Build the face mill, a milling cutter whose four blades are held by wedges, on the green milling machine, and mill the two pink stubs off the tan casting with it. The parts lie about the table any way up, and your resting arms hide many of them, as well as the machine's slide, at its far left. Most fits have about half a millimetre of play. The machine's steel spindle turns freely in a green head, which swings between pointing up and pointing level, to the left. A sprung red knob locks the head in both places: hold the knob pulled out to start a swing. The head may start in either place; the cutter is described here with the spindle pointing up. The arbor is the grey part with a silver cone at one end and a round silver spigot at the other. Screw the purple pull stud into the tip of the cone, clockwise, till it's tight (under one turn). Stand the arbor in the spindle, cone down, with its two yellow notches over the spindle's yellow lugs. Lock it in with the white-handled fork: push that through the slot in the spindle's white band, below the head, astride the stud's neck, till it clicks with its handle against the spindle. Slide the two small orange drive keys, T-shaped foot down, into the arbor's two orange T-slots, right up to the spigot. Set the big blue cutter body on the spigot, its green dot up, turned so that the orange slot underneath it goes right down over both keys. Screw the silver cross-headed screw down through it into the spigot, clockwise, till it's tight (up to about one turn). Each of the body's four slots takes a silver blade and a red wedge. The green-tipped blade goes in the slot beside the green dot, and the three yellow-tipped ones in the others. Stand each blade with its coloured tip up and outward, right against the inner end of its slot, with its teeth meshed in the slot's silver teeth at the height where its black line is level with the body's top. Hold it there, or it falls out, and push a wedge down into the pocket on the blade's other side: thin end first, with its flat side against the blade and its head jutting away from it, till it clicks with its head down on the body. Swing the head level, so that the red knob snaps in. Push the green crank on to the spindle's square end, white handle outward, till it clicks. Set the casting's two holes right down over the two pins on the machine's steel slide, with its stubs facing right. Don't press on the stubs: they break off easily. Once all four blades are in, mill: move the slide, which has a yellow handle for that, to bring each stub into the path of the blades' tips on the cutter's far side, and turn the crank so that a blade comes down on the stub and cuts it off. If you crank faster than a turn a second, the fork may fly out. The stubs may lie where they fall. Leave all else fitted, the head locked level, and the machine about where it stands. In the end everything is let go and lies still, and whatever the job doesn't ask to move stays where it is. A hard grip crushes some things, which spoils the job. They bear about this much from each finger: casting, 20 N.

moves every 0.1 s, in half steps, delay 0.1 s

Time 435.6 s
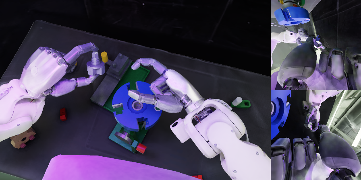C566 R502620308400505508491478403064e594628216 L474619321582538543504422562052e376587250

R502494500496506511500 L518478496501498487490
R502494500495506513500 L518478496501498487490
R502494500495506513500 L518480496501500487490
R502496498496506509500 L515484495500500490490
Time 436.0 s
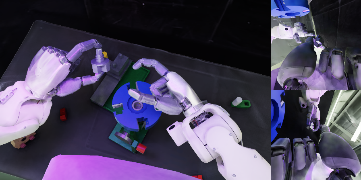C566 R502619308401496513489474404064e594629215 L478615321585530544496421561052e377588252

R502496498496506509500 L515484495500500490490e502522502
R502494500496506511500 L516482497501498487490e504532499
R502494500496506511500 L517486494499498488490
R502494500494508512500 L517482494501500487490
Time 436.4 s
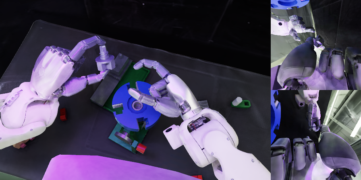C566 R502618308402489517487470405064e593631213 L481611320587522545489421561052e378592253

R502494500495508513500 L518480496501500487490
R502496500496504511500 L514488497500498490490
R502496500496504509500 L513486495500498490490
R502494500496506511500 L517484494499500488490
